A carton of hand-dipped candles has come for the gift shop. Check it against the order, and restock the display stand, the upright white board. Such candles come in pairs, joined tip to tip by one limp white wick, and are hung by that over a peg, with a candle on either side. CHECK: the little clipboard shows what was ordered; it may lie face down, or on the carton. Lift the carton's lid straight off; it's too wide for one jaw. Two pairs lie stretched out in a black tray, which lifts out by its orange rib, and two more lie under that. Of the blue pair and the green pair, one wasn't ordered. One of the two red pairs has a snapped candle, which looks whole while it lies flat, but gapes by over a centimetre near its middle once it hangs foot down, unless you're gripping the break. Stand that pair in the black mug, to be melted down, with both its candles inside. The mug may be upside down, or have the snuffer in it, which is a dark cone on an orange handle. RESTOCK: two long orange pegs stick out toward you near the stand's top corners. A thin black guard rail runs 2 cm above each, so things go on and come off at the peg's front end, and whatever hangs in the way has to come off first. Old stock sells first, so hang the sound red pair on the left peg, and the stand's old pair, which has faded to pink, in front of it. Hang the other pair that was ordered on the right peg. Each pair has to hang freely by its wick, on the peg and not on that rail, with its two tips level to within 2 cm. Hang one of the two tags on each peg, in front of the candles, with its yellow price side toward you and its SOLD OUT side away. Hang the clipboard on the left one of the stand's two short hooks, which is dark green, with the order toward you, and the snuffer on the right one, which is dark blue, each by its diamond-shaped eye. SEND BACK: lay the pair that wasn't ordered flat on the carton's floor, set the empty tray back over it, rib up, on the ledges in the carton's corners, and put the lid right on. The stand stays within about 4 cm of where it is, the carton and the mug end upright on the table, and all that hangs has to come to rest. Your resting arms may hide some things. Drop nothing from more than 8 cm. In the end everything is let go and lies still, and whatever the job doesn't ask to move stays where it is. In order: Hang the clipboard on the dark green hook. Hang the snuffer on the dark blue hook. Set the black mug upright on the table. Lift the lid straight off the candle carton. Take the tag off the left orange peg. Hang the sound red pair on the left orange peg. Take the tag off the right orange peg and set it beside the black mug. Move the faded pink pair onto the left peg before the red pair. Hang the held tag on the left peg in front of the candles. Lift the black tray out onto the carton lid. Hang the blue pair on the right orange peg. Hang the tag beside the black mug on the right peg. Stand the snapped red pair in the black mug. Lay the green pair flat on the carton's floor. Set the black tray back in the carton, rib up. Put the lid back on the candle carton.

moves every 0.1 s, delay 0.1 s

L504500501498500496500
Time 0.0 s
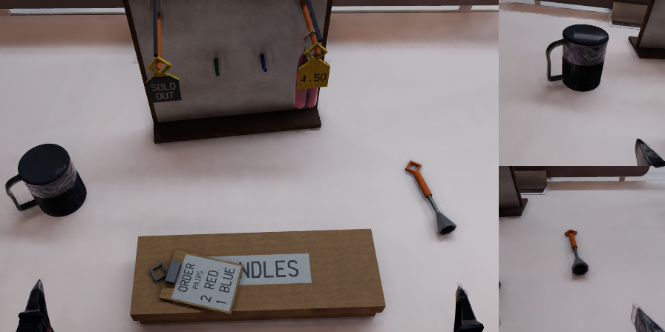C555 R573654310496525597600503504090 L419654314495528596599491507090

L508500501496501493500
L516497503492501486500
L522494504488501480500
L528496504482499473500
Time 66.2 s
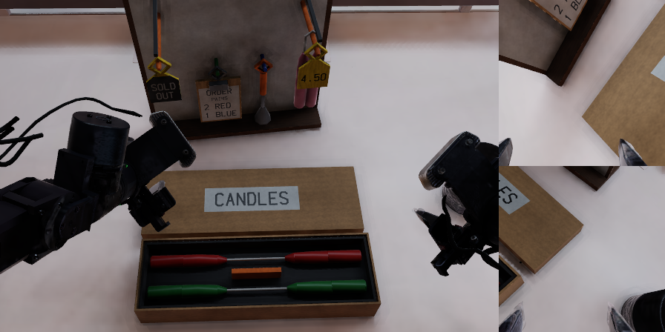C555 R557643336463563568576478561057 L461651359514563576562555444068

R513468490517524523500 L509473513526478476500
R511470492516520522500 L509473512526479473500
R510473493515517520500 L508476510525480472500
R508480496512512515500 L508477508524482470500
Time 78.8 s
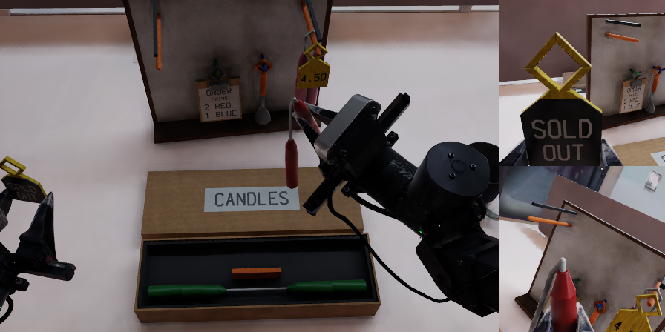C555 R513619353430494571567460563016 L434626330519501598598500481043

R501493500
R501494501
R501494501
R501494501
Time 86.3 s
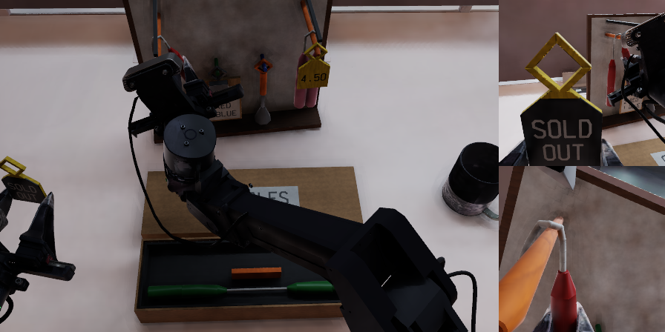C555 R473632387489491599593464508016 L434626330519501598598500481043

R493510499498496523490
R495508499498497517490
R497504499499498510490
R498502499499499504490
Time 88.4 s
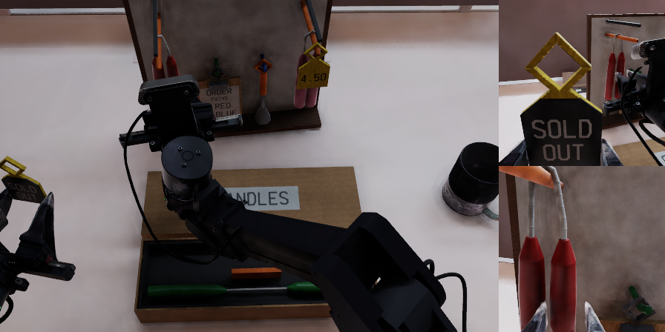C555 R471641385486492599599495514028 L434626330519501598598500481044

R507493461
R513492468
R518490478501501501500
R534487492500502501500
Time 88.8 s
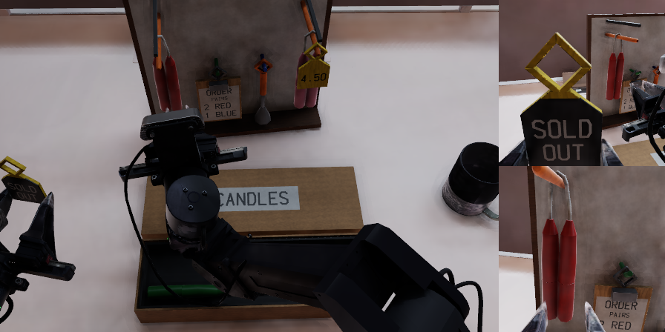C555 R473641370485492599599496515028 L434626330519501598598500481044

R544485500499502502500
R554484504498502502500
R560483505497501503500
R561485503497500502500
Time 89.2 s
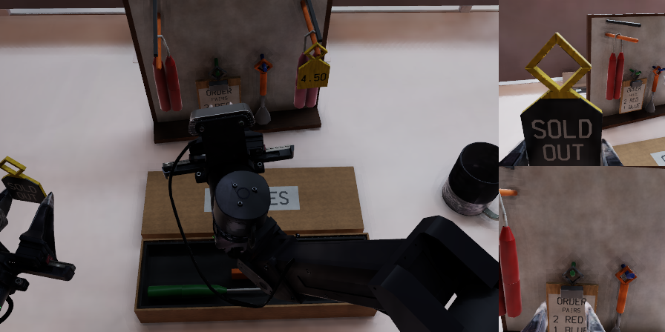C555 R491637369488495599599496512028 L434626330519501598598500481044

R561487503496500502500
R553490502496500501500
R546491502496499501500
R532494501497499501500
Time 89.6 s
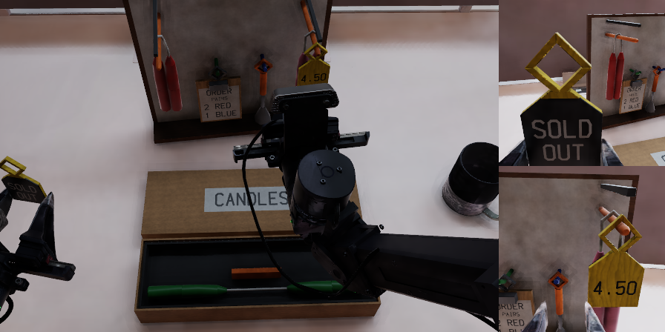C555 R514632370489499599599499510028 L434626330519501598598500481044

R522496501
R509499500
R504499500
hold
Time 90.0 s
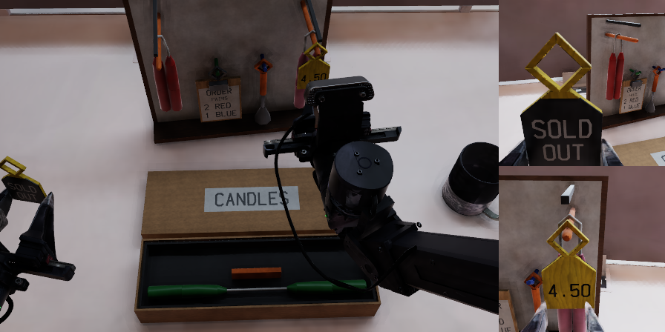C555 R521631371489501599599500511028 L434626330519501598598500481044

hold
R501498500
hold
hold
hold
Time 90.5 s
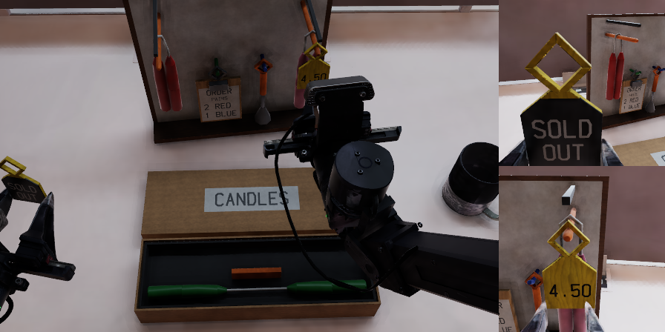C555 R521631371489501599599500511028 L434626330519501598598500481044

hold
hold
R500500501500500500540
R499500503500500500540
R499499507500500500526
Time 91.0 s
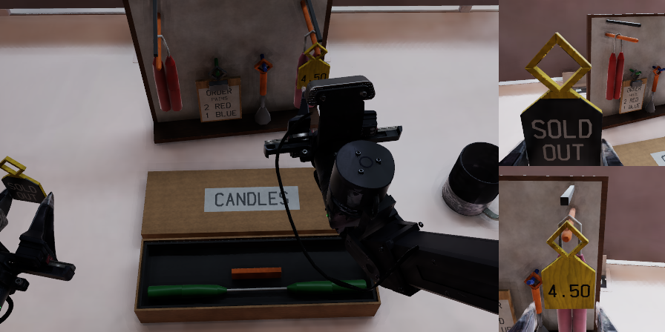C555 R522631371489501599599500511051 L434626330519501598598500481044

R498499510500500500507
R498502512
R498502514
R498502516
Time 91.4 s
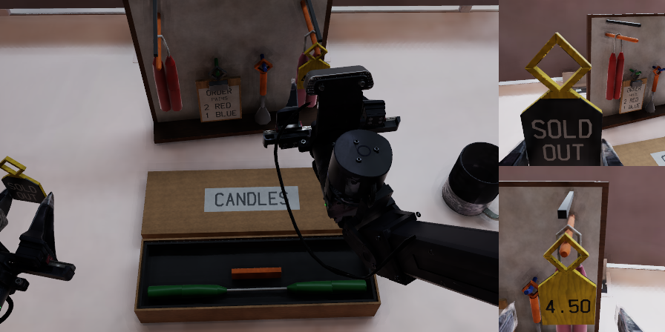C555 R521629374489500599599500511067 L434626330519501598598500481044

R498503518
R497504514
R498504510
R498502505
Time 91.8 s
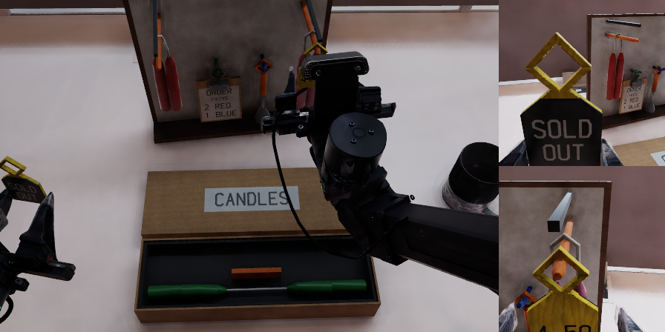C555 R521630380489500599599500511067 L434626330519501598598500481044

R499502503
R499502501
R499503501
R499503501
R499503501
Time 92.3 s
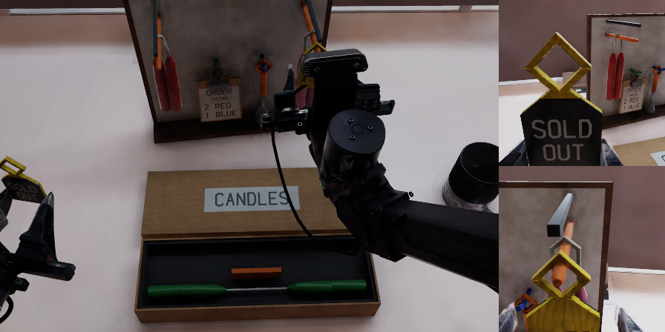C555 R521630381489501599599500511067 L434626330519501598598500481044

hold
hold
hold
hold
R500499500500500499460
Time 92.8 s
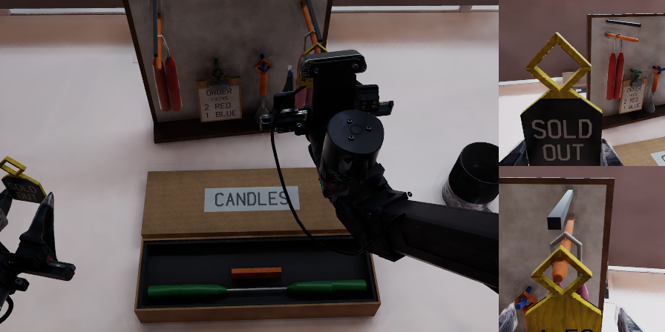C555 R521630381489501599599500511067 L434626330519501598598500481044

R500499500500500499460
R500500500499500500460
R500500500500500500460
R500500500500500500460
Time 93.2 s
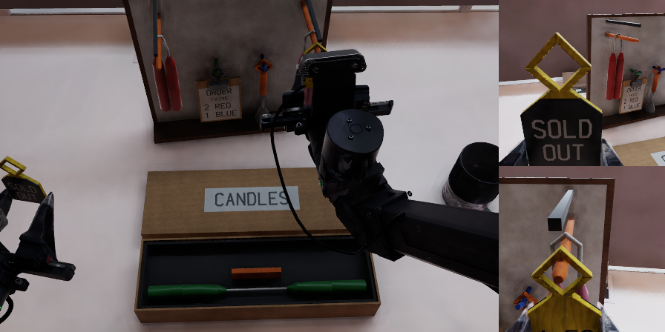C555 R520630381489501599599500511043 L434626330519501598598500481044

R500500500500500500460
R500499498
R500498497
R501497490
R501495483
R502495477
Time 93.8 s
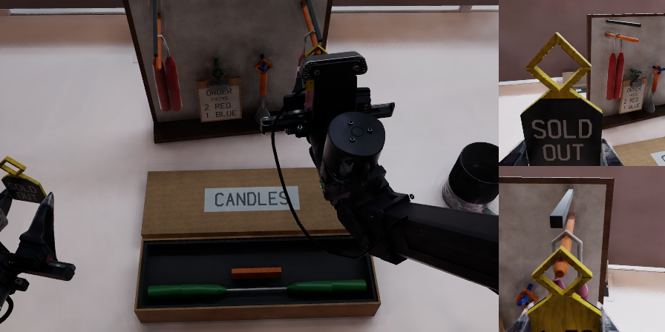C555 R521630379489502599599500511043 L434626330519501598598500481044

R503496473
R508500476498501499490
R510502480495501497490
R517512482486500493490
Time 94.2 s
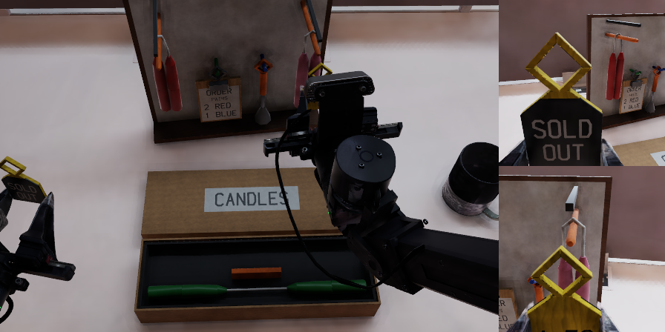C555 R522629370488504599599499512043 L434626330519501598598500481044

R522523481479500490490
R529532478471500487490
R532540475466499486490
R534541472463499488490
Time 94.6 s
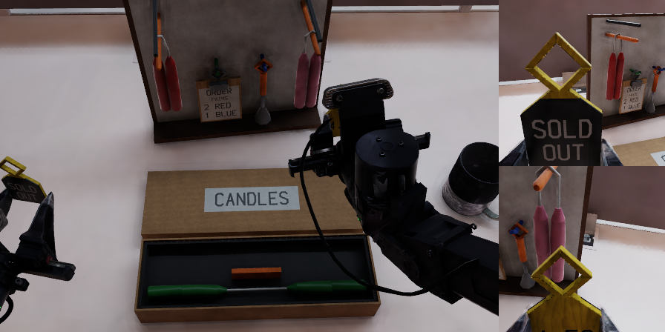C555 R531636362490532594598490514043 L434626330519501598598500481044

R534540470462500490490
R533539469461502493490
R533538468461502494490
R533538468460503496490
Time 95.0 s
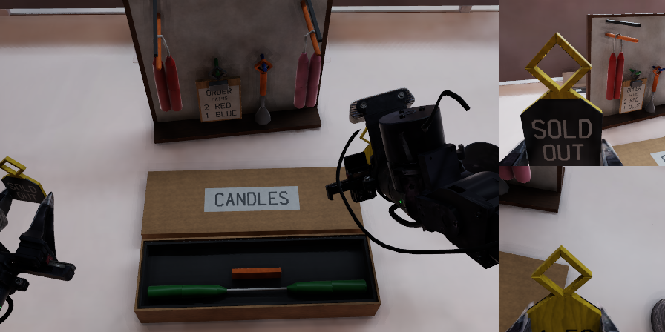C555 R543648353496571570597486519043 L434626330519501598598500481044

R533539466460504498490
R532537466461506500490
R530535467463506501490
R523534472469505501490
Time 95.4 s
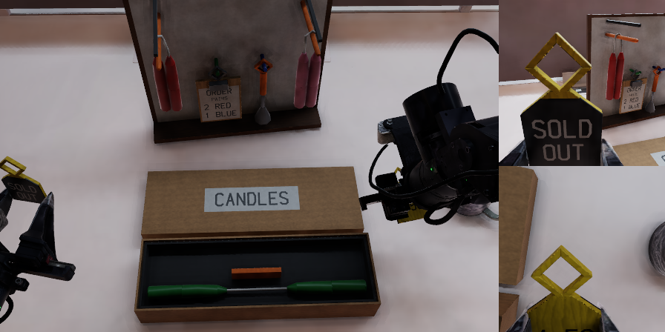C555 R555661343500596529598494518043 L434626330519501598598500481044

R518534476475504501490
R510533484485502501490
R506531490491501501490
R501526495496500501490
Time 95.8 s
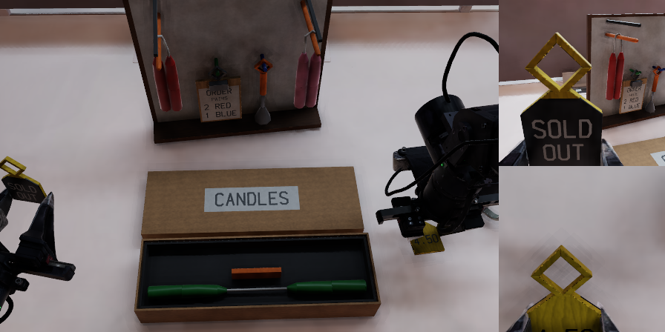C555 R562674337501600503599499513043 L434626330519501598598500481044

R501522497
R500514498
R501509498
R501505497
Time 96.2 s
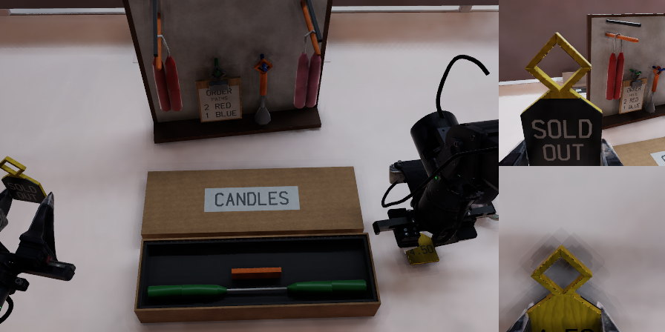C555 R562680337500600502599500512043 L434626330519501598598500481044

R501503496
R501502496
R501502496
R501502496
R500502497
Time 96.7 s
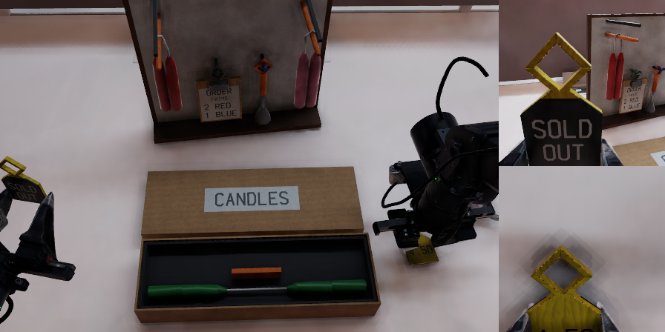C555 R562681337500600502599500513043 L434626330519501598598500481044

R500501498
hold
hold
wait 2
R500500500500500500524
